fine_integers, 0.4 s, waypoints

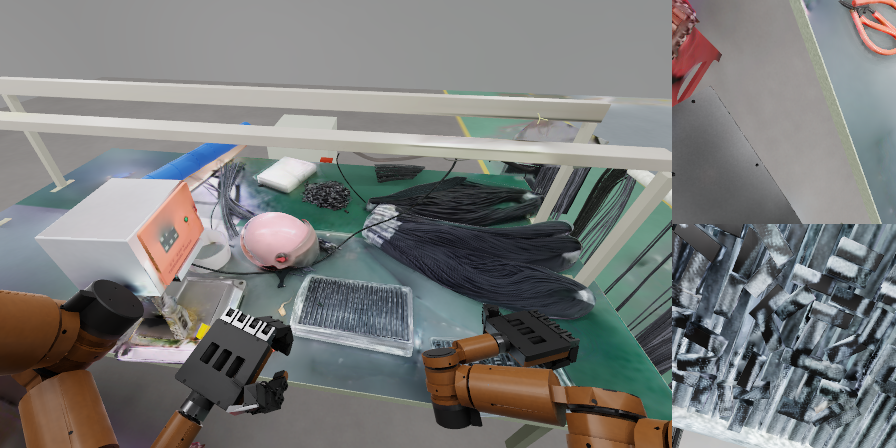R 487 -505 22, -4 -13 -99, 36 92 -14, 41, tips -95 -77 146, -98 -117 150, -74 -135 149, -38 -91 42, -19 -109 35. L 397 115 159, 17 -37 -92, 98 17 11, 41, tips -94 77 146, -98 118 149, -73 135 148, -37 90 43, -19 109 34. Base. Head 0 39. Camera 95 -1 787, 78 0 -63, 0 -100 0
48742,-50522,2226,-5823,-30620,2175,4107,-9529,-7667,14616,-9790,-11713,14973,-7374,-13493,14894,-3755,-9053,4173,-1868,-10900,3505,39710,11529,15920,18023,20842,-2426,4084,-9435,7655,14636,-9832,11799,14880,-7336,13480,14798,-3667,9036,4296,-1852,10920,3446,0,0,0,2,6848

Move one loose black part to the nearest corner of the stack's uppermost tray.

48718,-50570,2008,-5815,-30630,2143,4045,-9501,-7664,14616,-9773,-11690,14967,-7351,-13460,14886,-3760,-9063,4178,-1871,-10903,3503,39730,11556,15898,18009,20863,-2423,3978,-9457,7652,14641,-9848,11817,14873,-7330,13472,14798,-3669,9053,4329,-1838,10922,3494,0,0,0,0,6847
